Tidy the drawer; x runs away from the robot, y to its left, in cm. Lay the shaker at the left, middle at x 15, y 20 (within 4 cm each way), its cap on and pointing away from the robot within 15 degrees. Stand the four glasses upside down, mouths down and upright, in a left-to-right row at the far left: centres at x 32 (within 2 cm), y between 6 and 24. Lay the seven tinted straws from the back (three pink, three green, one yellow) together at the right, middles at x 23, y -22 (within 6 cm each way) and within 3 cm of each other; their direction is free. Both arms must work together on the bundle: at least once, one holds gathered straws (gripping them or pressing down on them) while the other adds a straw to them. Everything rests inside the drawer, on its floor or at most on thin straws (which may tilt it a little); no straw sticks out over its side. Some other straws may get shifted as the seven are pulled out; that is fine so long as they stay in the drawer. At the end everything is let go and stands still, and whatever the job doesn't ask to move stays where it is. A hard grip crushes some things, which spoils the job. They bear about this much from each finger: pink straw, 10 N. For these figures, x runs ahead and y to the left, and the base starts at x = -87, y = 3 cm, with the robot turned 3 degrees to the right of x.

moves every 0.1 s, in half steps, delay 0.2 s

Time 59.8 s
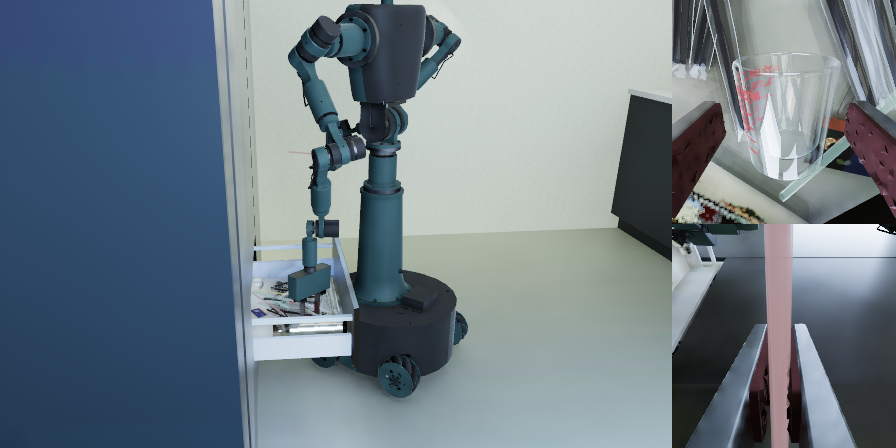C519 R486622797467501406501400499005e556585821 L476720667499600494567505574054e492583638 E500548

L500506500
L499506498
L499506498
L500504500
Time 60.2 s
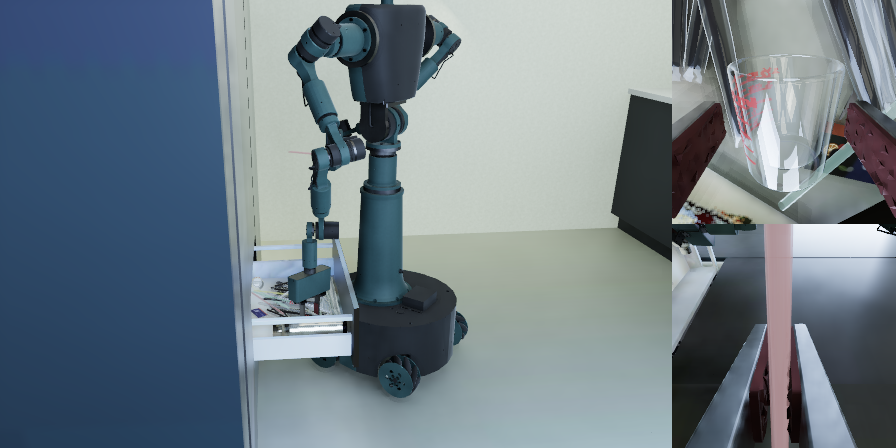C519 R486622797467501406501400499005e556585821 L476721667499600494567505574054e492584639 E500548

L501504502
L500506500
L500504500
hold
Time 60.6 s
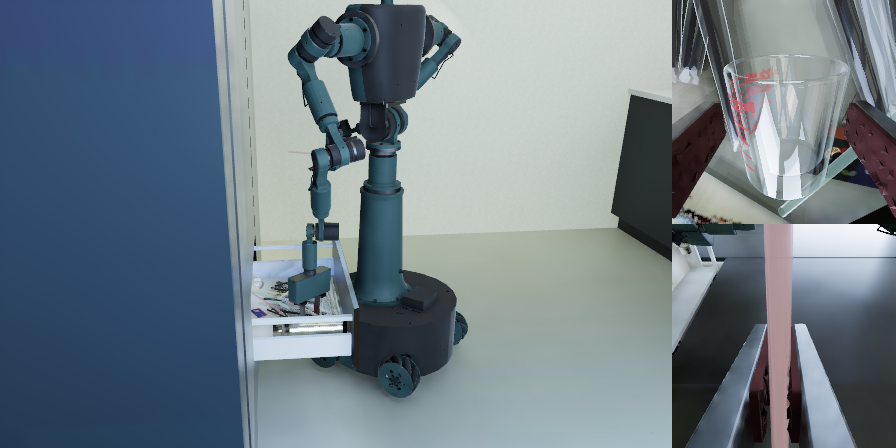C519 R486622797467501406501400499005e556585821 L476722667499600494567505574054e492584640 E500548

hold
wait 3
L500500500500500500481
L500500500500500500481
L500500500499500498493
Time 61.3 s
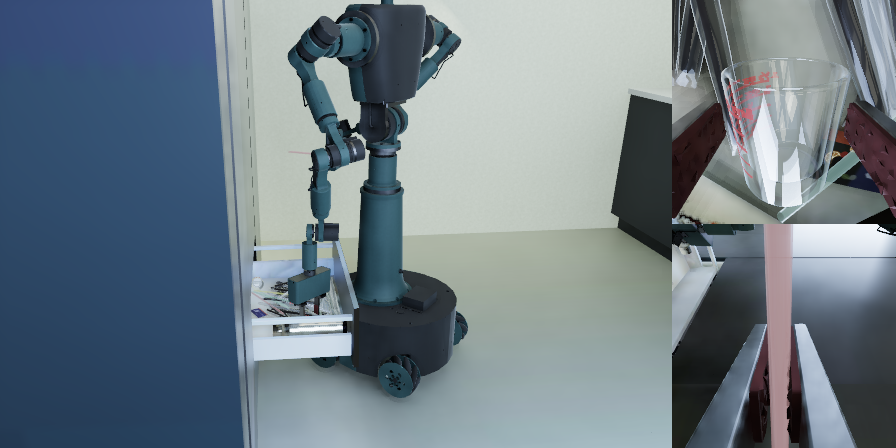C519 R486622797467501406501400499005e556585821 L476722667499600494567505574043e492585641 E500548

L500500500500500500493
L498500501500500500493
hold
hold
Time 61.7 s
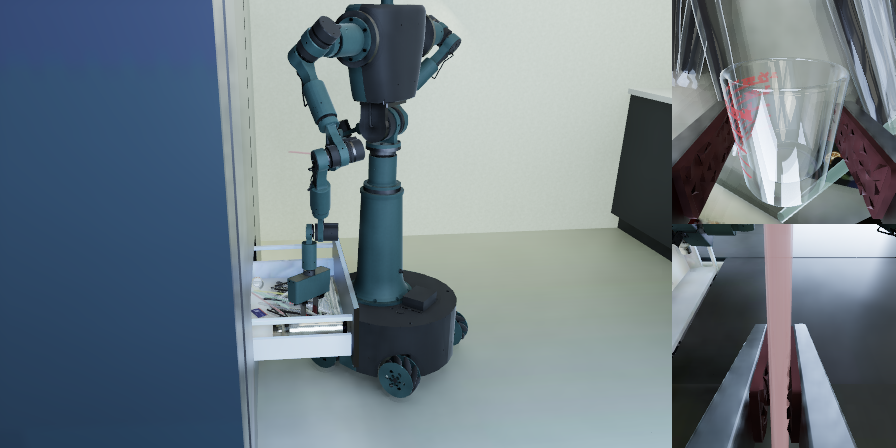C519 R486622797467501406501400499005e556585821 L476722667499600494567505574042e491585641 E500548

hold
L500498500
L499472498
L499446498501498502490
L489442491509478509490
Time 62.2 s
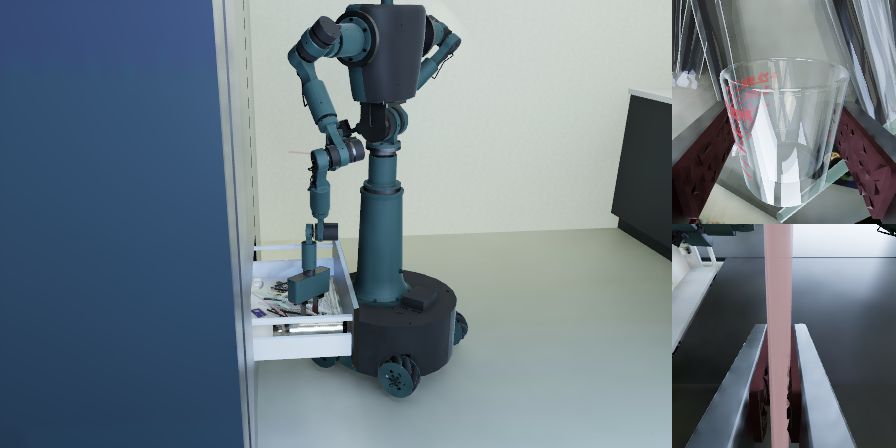C519 R486622797467501406501400499005e556585821 L475720669499600495566505575042e493583638 E500548

L478444483516460513490
L460468482523438511490
L447496481526418509490
L435504485518410502490
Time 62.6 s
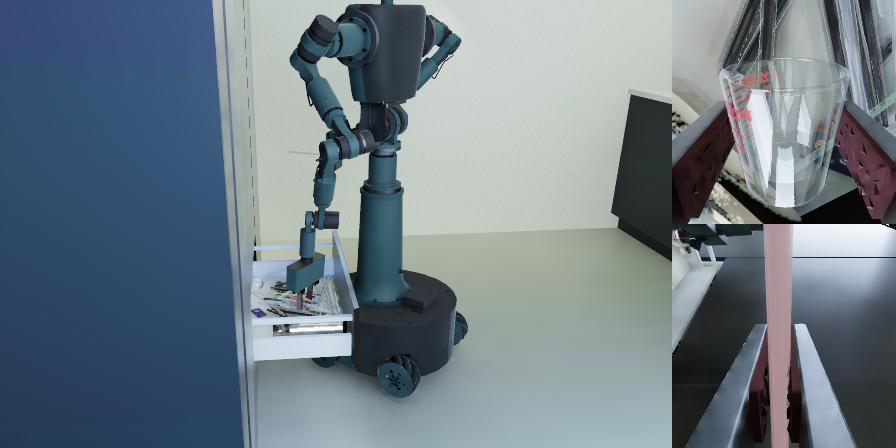C519 R486622797467501406501400499005e556585821 L470709665492600504541500591042e498577632 E500548

L434504490513406494490
L434506497502412489490
L438510500491420484490
L453532506491444487490
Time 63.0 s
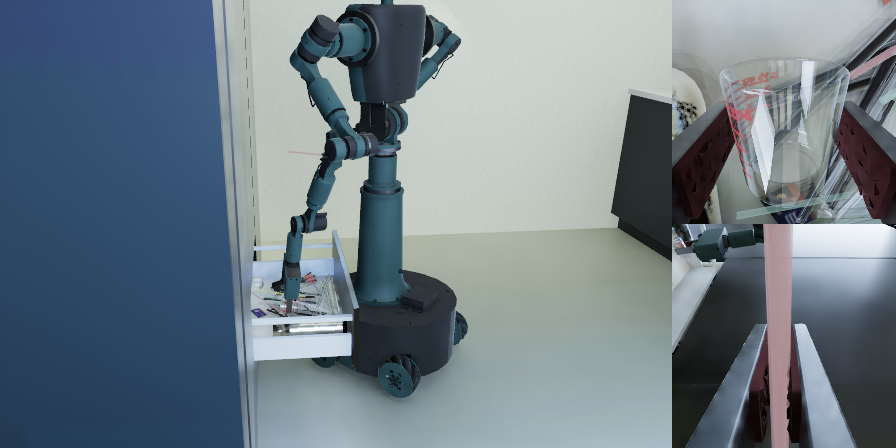C519 R486622796467501406501400499005e555585821 L456710662490599505473492596042e499579636 E500548

L469554508491468491490
L479542508496486498490
L489526508
L496516501
